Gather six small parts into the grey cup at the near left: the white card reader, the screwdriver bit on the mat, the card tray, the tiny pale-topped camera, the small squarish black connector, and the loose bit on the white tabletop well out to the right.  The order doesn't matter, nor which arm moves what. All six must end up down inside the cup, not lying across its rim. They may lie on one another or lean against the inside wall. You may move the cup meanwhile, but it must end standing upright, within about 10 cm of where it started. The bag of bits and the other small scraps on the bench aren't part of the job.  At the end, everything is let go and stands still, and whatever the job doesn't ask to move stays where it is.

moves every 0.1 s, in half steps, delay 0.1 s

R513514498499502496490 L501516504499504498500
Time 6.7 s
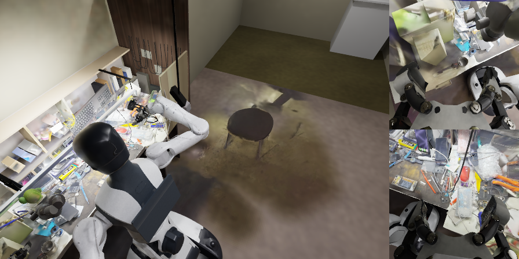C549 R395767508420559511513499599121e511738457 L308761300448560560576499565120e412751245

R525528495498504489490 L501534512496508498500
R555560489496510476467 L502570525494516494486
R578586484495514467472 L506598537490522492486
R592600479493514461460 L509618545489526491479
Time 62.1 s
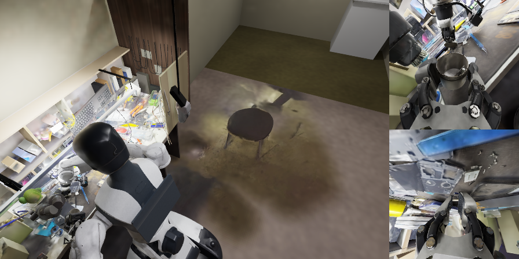C549 R296828394466592481542497409011e387775446 L328811361446509584574552542059e404773248

R504506502
R503506501
R503506501
R503506501
R503506501
R503506501
R503506501
R503506501
R503506501
R503506501
R503506501
R503506501
R503506501
R503506501
R503506501
R503506501
R503506501
R503506501
R501496502498498501500
R500488500498496504500
R504488499497480507517
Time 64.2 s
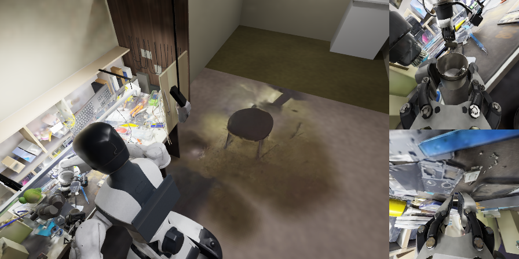C549 R297828395466592481543497410010e388775446 L328811361446509584574552542059e404773248

R508490497498466508517
R506492498497472507512
R505494497498480504500
R502494496497488502500
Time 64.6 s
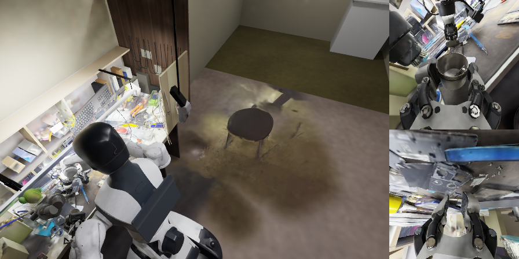C549 R298827395467591474559499419026e389775450 L328811361446509584574552542059e404773248

R499494496
R498494497
R498494497
R498494497
R498494497
R498496497
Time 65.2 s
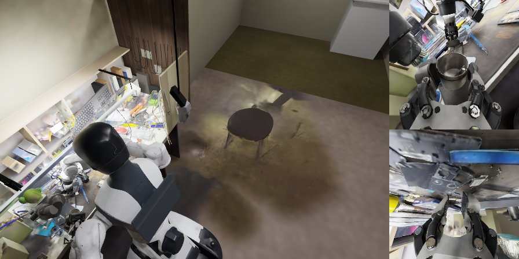C549 R299827395467590472561498421026e389775450 L328811361446509584574552542059e404773248

R499496498
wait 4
R495502496500502500500
R488506493
R491508494503502498500
R496510498507500496500
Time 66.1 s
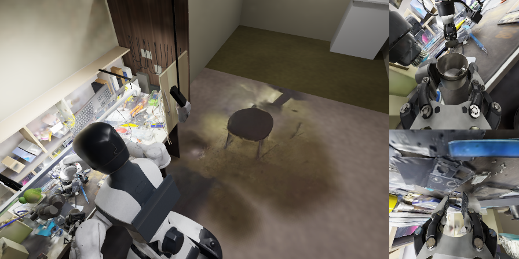C549 R297827394467590472561498421026e389775449 L328811361446509584574552542059e404773248

R500512500506500494500
R500512500
R502508499
R503508501
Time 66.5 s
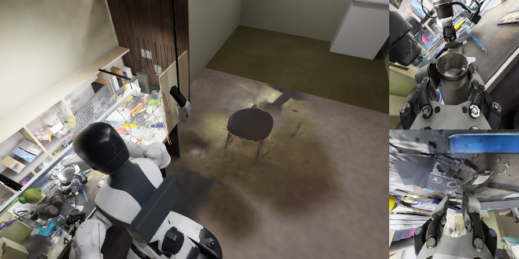C549 R297828394469592474560498420026e387774447 L328811361446509584574552542059e404773248

R503508501
R503508501
R503508501
R503508501
R503508501
R503508501
R503508501
R503508501
R503508501
R503508501
R503508501
R503508501
R503508501
R504504502503504498500
R503502505503510498500
R504502507503512498496
R503502508502512499500
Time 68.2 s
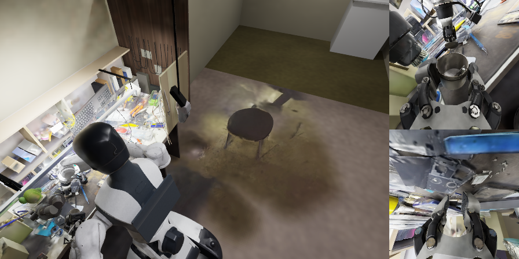C549 R297828394469592477557498418026e387774447 L328811361446509584574552542059e404773248

R503502508502514499495
R501502509502514499500
R502502506502512499495
R503502508502512499500
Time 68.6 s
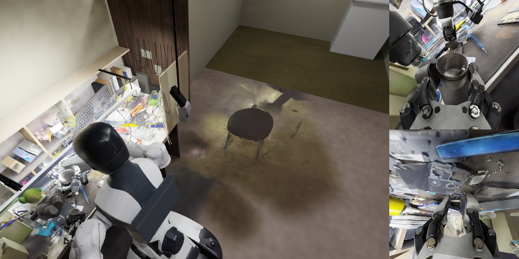C549 R297828396467592480549498413021e388774447 L328811361446509584574552542059e404773248

R502502506502506499500
R502502503
hold
hold
